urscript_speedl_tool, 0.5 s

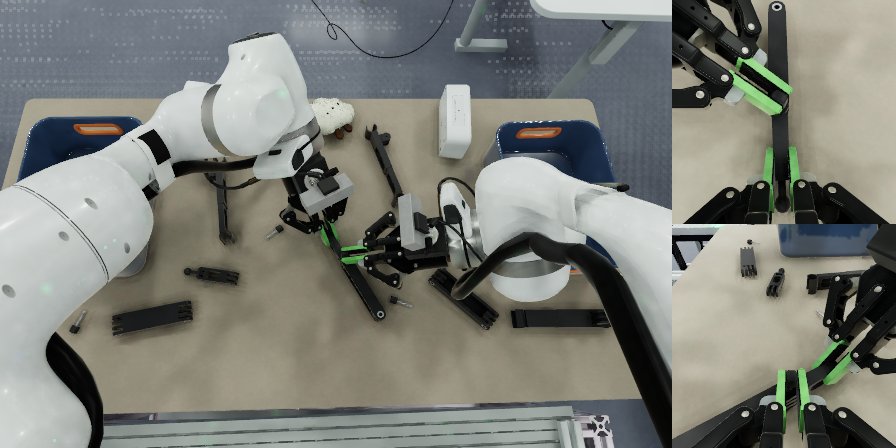R 47 670 178, -91 41 -2, -1 1 100, 13. L 9 695 222, 33 76 -56, -85 -2 -52, 14. Camera 717, 3 94 33, 100 -3 0

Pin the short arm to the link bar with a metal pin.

speedl(in_tool([0.003, 0.000, -0.009, 0.00, 0.00, 0.00]), a=5) # right
rq_move(176) # right
speedl(in_tool([-0.001, 0.001, 0.001, -0.01, 0.02, 0.00]), a=5) # left
rq_move(176) # left
